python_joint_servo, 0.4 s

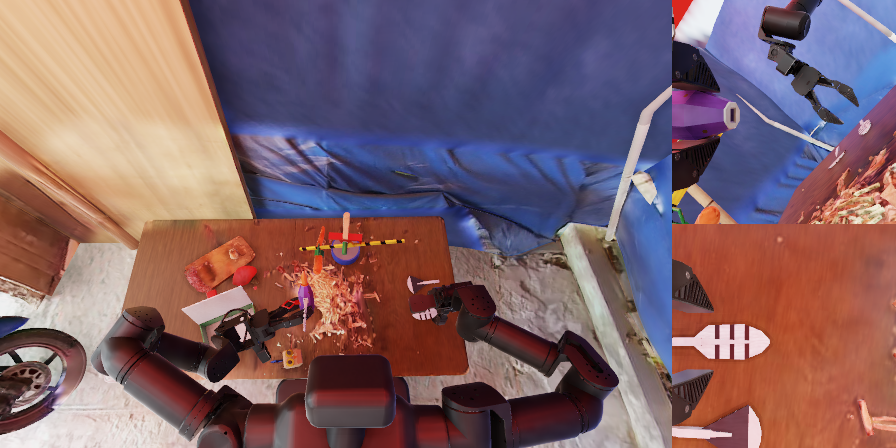R joints -31 -80 56 -133 9 45 70, 328 -316 58, 0 0 -100, 99 14 0, 56. L joints 65 123 -6 -129 -74 60 39, 315 105 205, 37 -93 7, 73 25 -63, 44. Camera 64 8 1268, 45 1 -90, -1 -100 -1
right.servo_j([-0.541, -1.396, 0.978, -2.328, 0.149, 0.789, 1.222])
right.gripper.move(0.056)
left.servo_j([1.143, 2.149, -0.106, -2.253, -1.295, 1.049, 0.673])
left.gripper.move(0.044)

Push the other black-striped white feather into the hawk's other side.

right.servo_j([-0.535, -1.366, 0.995, -2.314, 0.174, 0.801, 1.220])
right.gripper.move(0.057)
left.gripper.move(0.000)
